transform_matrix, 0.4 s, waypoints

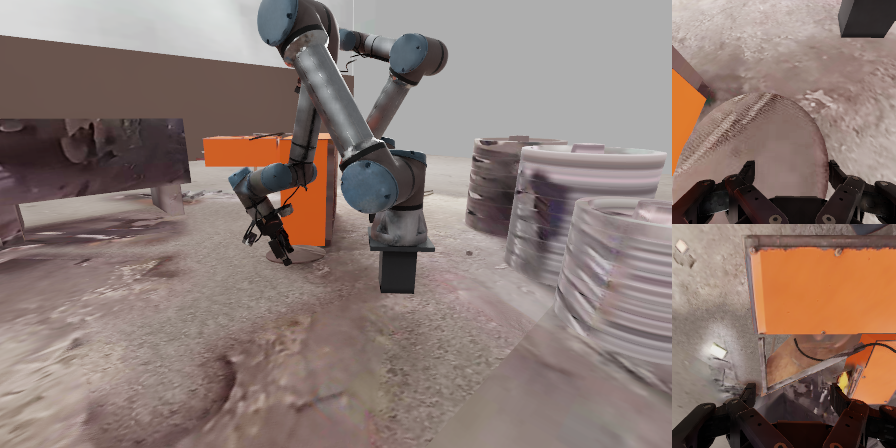R 371 -384 562, 47 1 -88, 0 100 1, 88. L 328 184 19, -42 -9 -90, -10 99 -6, 88. Camera 128 1172 453, 5 -95 -30, -100 -5 0
right matrix: -0.880 0.001 0.474 0.371 0.005 1.000 0.007 -0.384 -0.474 0.009 -0.880 0.562; gripper: 0.088
left matrix: -0.901 -0.096 -0.422 0.328 -0.062 0.994 -0.094 0.184 0.429 -0.059 -0.902 0.019; gripper: 0.088

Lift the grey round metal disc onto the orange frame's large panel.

left matrix: -0.896 -0.097 -0.433 0.330 -0.033 0.988 -0.152 0.178 0.442 -0.121 -0.889 0.024
